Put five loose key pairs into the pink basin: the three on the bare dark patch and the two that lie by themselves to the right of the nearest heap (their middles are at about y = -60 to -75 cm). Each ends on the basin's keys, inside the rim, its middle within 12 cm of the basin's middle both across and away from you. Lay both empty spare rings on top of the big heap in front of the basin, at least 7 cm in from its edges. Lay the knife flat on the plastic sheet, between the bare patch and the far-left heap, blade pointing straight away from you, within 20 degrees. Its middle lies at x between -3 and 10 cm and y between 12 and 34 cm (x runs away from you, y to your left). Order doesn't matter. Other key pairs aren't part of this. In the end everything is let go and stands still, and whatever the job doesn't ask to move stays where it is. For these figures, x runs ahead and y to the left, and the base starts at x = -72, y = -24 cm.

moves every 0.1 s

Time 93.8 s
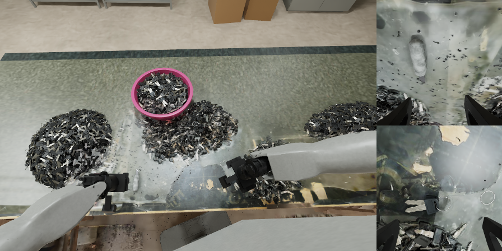C562 R554710296486599501461493592089e651595289 L432702295505597525400505502056e378594202 E480563

R507514488498500495500
R500511500500500494500
R497510502500499494500
R496508500500499496500e492514498
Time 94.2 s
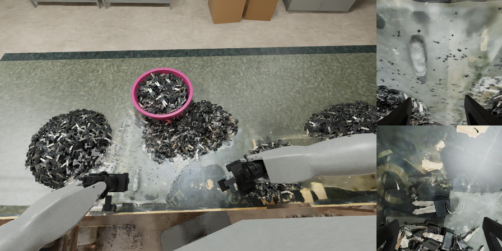C562 R554714295493600500461497592089e648599289 L432702295505597525400505502056e378594202 E480563

R500508498500500495500e494513495
R502510497500500495500
R503512491498499495500
R501508495499499497500
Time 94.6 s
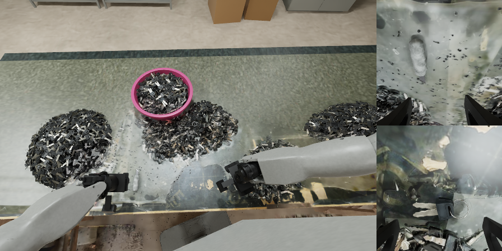C562 R555717295500600499461500592089e646602288 L432702295505597525400505502056e378594202 E480563

R499503499
hold
hold
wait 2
R502507502500504499500
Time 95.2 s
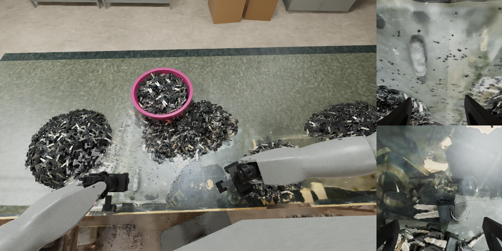C562 R555717295500600500461501592089e645603288 L432702295505597525400505502056e378594202 E480563

R504513502500508499500
R503516501501506500500
R503516494
R501515492
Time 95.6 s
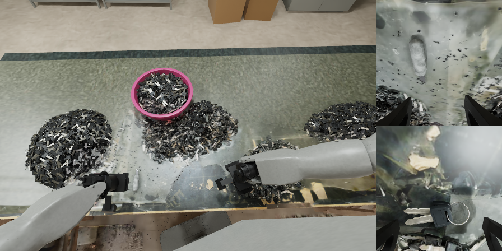C562 R556722296501600501467499594089e644605287 L432702295505597525400505502056e378594202 E480563

R499514496
R499509498499500500466
R500505497499500500466
R500502498499500500479
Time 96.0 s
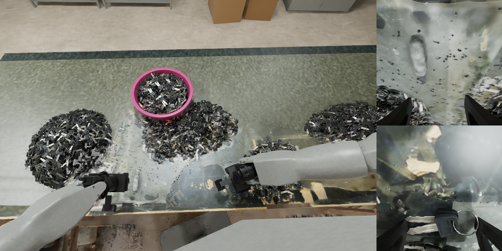C562 R556724296501600501467499594072e643607287 L432702295505597525400505502056e378594202 E480563

R500502497499500500484
R500502497499500500484
R501502497499500500484
R499487498500500501490
R498471500500500503490
R494461506500500507490
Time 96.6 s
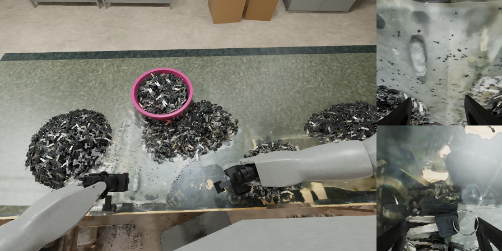C562 R553718293497600499466500594072e645604286 L432702295505597525400505502056e378594202 E480563

R497462519502501510490
R496463525504501512490e523478493
R495464520503501512490e522478491
R499480507501500507490
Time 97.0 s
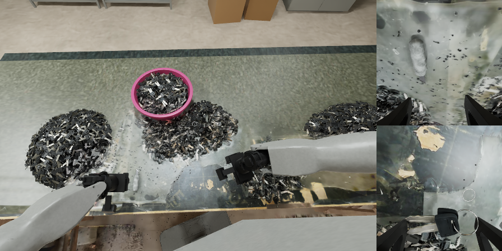C562 R549703303481598503468491594072e652597285 L432702295505597525400505502056e378594202 E480563

R505496497
R505502498
R502501500
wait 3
R492498513501506502490
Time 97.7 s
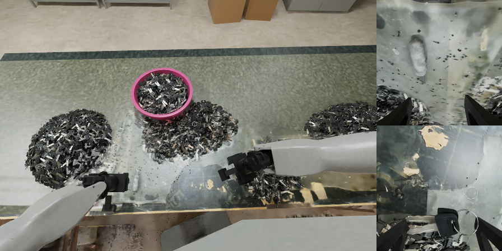C562 R550702302481598502469492595072e653595284 L432702295505597525400505502056e378594202 E480563

R483496525501511504490
R480495531502512505490
R478496529502511505490
R478496528501511505490
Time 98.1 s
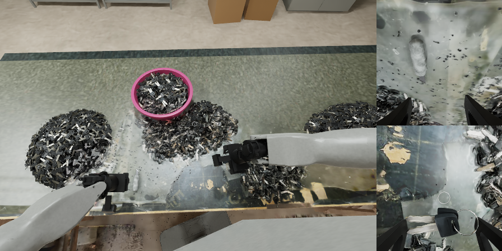C562 R543700314475597508485488598072e651598285 L432702295505597525400505502056e378594202 E480563

R480498525500511505490
R479497527500511505490
R479496528500512505490
R479496527500511505490
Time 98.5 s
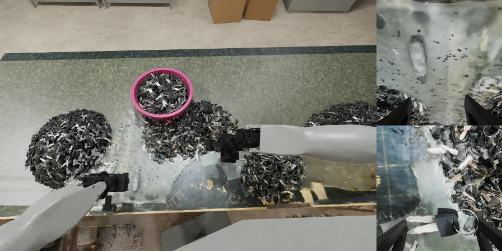C562 R536698326470595513502487599072e646604286 L432702295505597525400505502056e378594202 E480563

R478496527499511505490
R478497527499512505490
R478497528500511504490
R478497526499511504490
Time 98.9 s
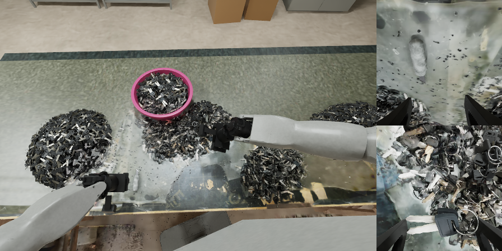C562 R529696336467593518517488598072e641609287 L432702295505597525400505502056e378594202 E480563

R477497527498511505490
R478496527499511505490e480513508
R479496528499511504490e479511510
R478495530498511503490
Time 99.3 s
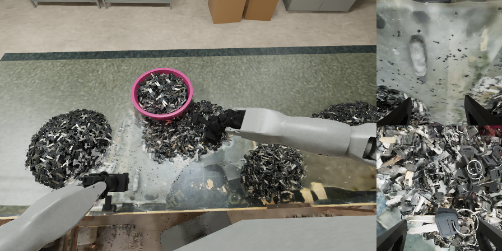C562 R522695347465592520535492594072e633615289 L432702295505597525400505502056e378594202 E480563

R476492533499511504490
R474492532499511504490
R476495529498511503490
R477497527498510503490e473507514
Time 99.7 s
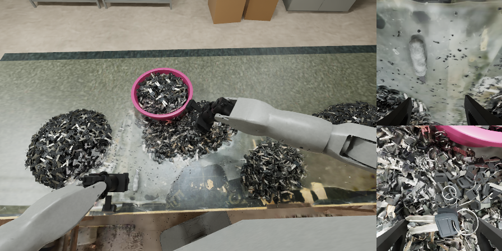C562 R514693360465591524549496587072e623621291 L432702295505597525400505502056e378594202 E480563

R475496528497510502490e471504519
R476493534498510500490
R478492538499511500490
R473493531497510500490
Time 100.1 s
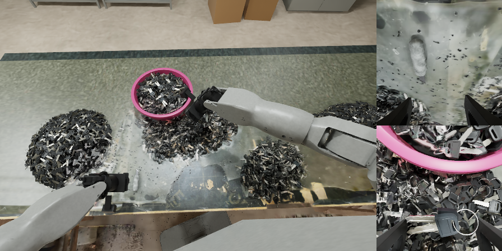C562 R507691372469591526562499578072e611622297 L432702295505597525400505502056e378594202 E480563

R473498527496510499490e466489531
R476496532497510498490e466486533
R477490542499511497490
R474487544499511498490
